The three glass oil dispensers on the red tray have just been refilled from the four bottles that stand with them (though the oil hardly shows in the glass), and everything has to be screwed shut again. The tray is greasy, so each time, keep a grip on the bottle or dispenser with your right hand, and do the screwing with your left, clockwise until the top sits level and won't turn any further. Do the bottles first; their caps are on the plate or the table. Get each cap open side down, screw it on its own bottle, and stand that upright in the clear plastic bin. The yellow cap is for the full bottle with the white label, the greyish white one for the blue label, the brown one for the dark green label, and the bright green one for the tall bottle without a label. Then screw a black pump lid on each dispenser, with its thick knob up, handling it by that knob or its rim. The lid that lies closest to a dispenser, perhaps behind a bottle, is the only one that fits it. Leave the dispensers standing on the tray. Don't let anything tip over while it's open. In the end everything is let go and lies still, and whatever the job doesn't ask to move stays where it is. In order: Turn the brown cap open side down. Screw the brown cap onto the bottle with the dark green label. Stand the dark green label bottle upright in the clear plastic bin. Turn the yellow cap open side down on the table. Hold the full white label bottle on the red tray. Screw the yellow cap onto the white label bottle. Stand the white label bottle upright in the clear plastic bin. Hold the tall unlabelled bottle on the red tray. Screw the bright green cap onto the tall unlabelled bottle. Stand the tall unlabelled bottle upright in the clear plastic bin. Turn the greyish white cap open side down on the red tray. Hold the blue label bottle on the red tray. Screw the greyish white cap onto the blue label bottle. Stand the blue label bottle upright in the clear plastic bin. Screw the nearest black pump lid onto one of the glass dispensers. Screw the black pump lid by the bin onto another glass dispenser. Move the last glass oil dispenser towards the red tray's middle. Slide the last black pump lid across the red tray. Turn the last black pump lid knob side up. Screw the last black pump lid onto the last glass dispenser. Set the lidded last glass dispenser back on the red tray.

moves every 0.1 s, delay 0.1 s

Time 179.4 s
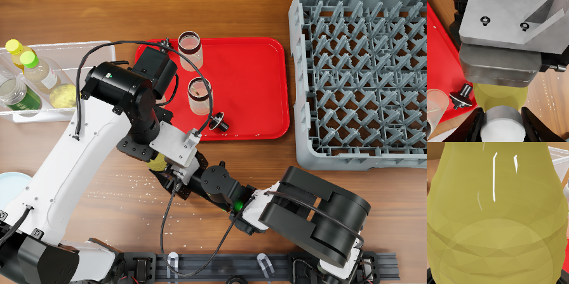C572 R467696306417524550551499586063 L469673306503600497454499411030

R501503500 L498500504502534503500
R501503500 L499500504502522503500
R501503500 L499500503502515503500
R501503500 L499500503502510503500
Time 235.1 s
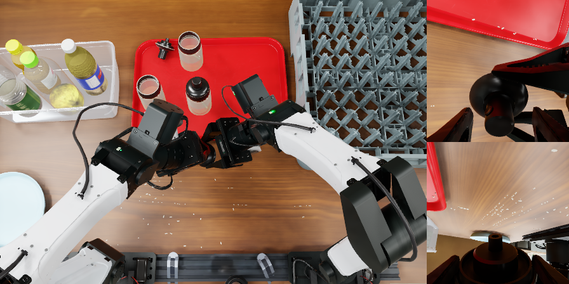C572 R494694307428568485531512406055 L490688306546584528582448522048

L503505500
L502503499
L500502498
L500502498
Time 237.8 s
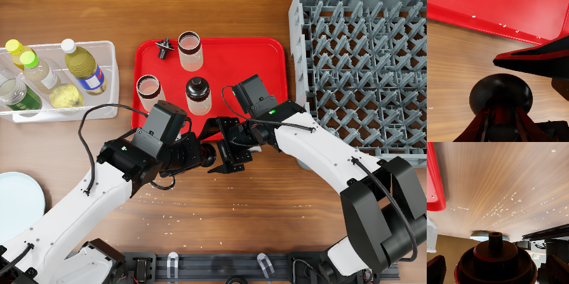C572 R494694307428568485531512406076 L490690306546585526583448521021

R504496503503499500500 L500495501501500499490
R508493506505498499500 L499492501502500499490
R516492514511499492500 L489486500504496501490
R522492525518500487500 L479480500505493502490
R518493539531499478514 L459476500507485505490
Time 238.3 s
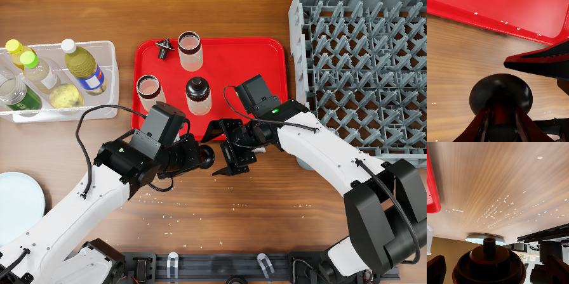C572 R497694306432571485534513407076 L489689304546585526583449522021

R515496547541497470514 L444476500507479508490
R501500548548492464507 L429479499508473511490
R489502545553488461500 L422483497508470512490
R481502546556485460500 L418487494507470513490
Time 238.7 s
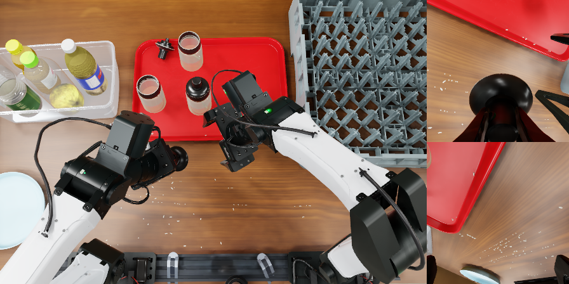C572 R498693315452587509548535419090 L473681301534586538581452534021

R482507545555486457500 L417491491505470514490
R483511542554486453500 L419494490504471514490
R483509540554485452500 L422495489503472514490
R481507536553483452500 L432496490502474512490
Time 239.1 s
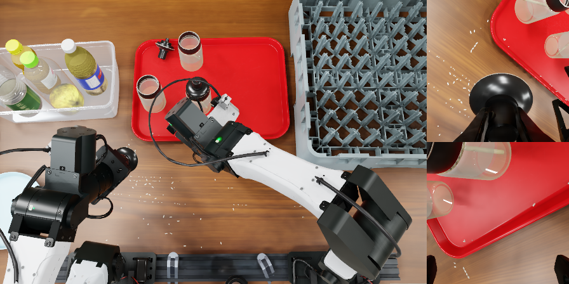C572 R486696323476584548577547457090 L447675297510585552569457558022

R480506532551483452500 L441497491501477509490
R480510527546484453500 L459498494500484507490
R483515522541485453500 L473500495499490505490
R487519518536489457500 L486500497499495504490
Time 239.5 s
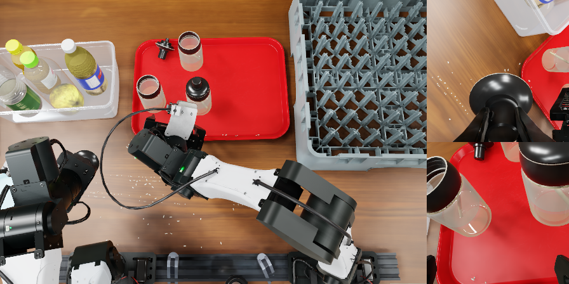C572 R472698331484555582595530498090 L431674295491583555555458572022

R489523514532491461500 L490500498499497503490
R493523510526496469500 L492500499499498503490
R495523507522498476500 L492500499499498503490
R499518505515501485500 L493500499499498503490
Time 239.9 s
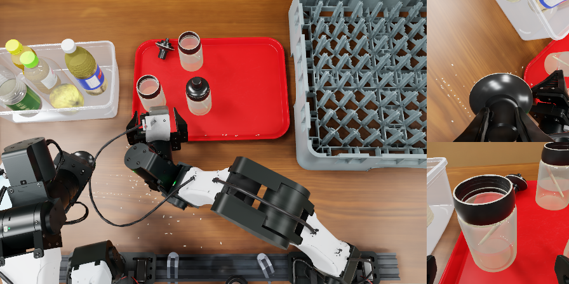C572 R462699337482525595598509516090 L430674295490583554554459573022

R501514503510503491500 L493500499499498503490
R502512501505503494500 L494500499499498503490
R503511500502504495500 L495500499
R503511500501504496500 L497500500
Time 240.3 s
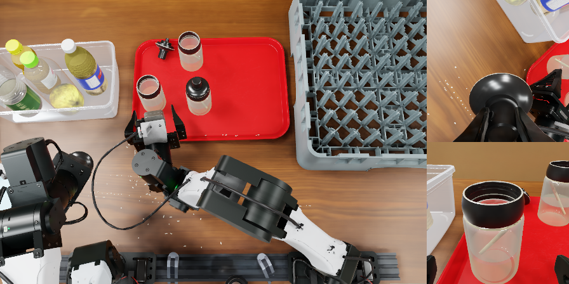C572 R461700338482515597598501518090 L429674294488583554554460574022

R502511500501504497500
R502511500500504498500
R502512500500503498500
R501508500
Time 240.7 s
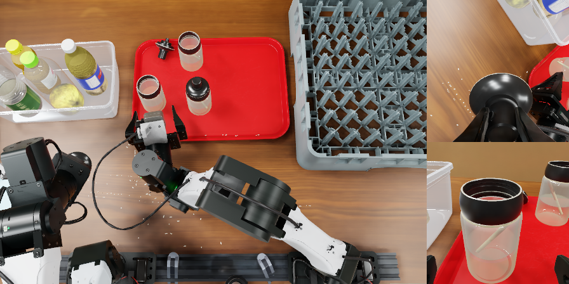C572 R462701338483515597598498517090 L428674294486583553554461575022

R500503500
R499498500
R498497500
hold
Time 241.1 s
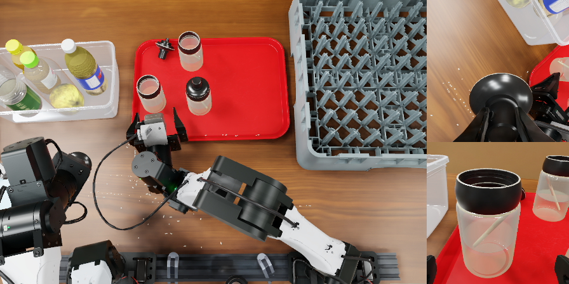C572 R462702338485515598599497515090 L428674294486584553554461575022

hold
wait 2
R497500501
R494500502
R489501508500498500500
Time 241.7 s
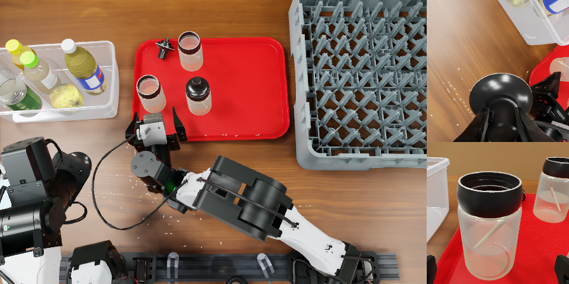C572 R462702338485514598599498515090 L428674294486584553554461575022

R487503514
R489507522
R491508528
R497507530
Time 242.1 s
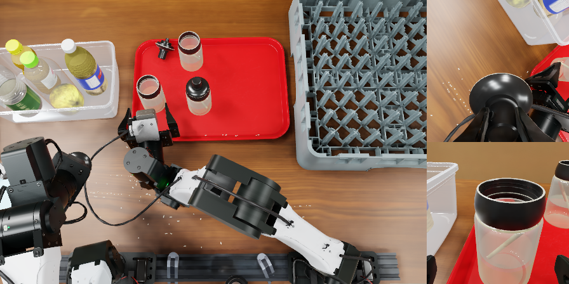C572 R457702341484513598599499516090 L428674294486584553554461575022

R502506529499500498500
R502505520
R501505513
R500505508
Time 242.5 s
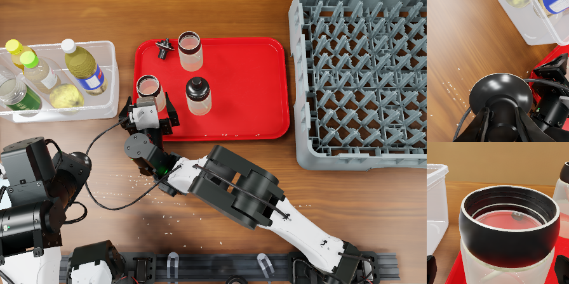C572 R457703349486513598599499514090 L428674294486584553554461575022

R501505507
R502505506
R502505506
R502505506
R502505506
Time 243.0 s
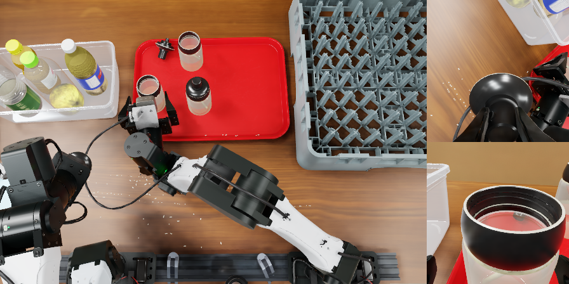C572 R457703349485513598599499515090 L428674294486584553554461575022

R502503505
R501501503
hold
hold
